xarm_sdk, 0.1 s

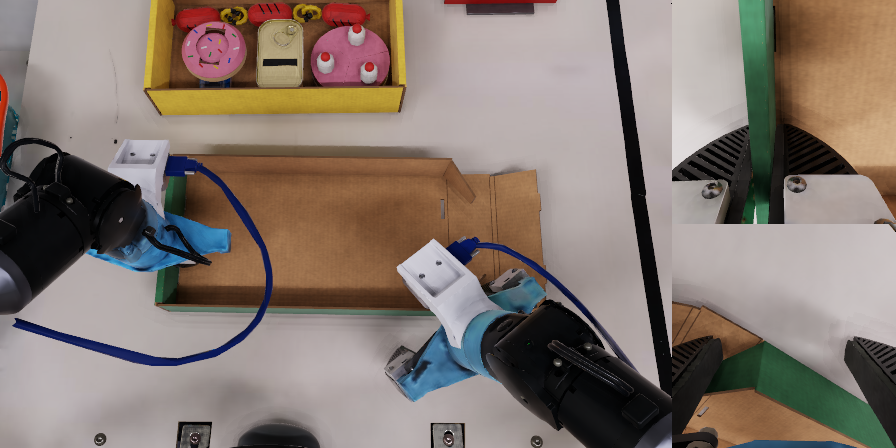R 188 -145 175, 19 13 -97, -61 79 -1, 95. L 268 166 170, 5 0 -100, -1 -100 0, 10. Camera 122 -29 834, 27 1 -96, 0 -100 -1
right.set_servo_cartesian([187.8, -144.5, 175.1, -179.1, 13.0, -142.4])
right.set_gripper_position(844)
left.set_servo_cartesian([268.2, 166.4, 170.3, -179.9, -3.1, -0.8])
left.set_gripper_position(87)

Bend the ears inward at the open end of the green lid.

right.set_servo_cartesian([175.6, -146.1, 190.0, -180.0, 16.9, -142.4])
right.set_gripper_position(847)
left.set_servo_cartesian([268.1, 166.4, 170.1, -179.9, -3.1, -0.8])
left.set_gripper_position(0)
